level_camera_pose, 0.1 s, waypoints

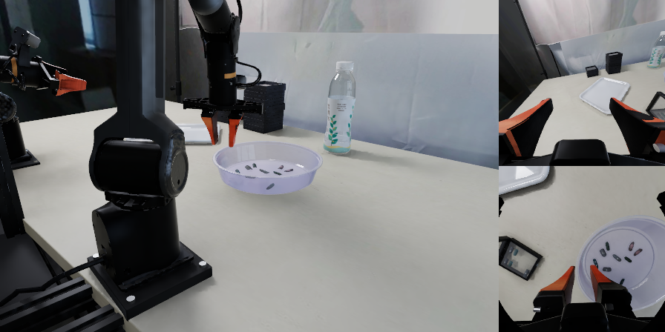R -55 214 725, -2 100 8, 99 3 -16, 31. L -444 112 896, 63 21 74, 72 17 -67, 100. Camera 289, 0 36 93, 100 0 0
R486553431498600508599503484031 L389528474563521574572517433100

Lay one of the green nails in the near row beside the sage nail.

R506553425500600503580502440032
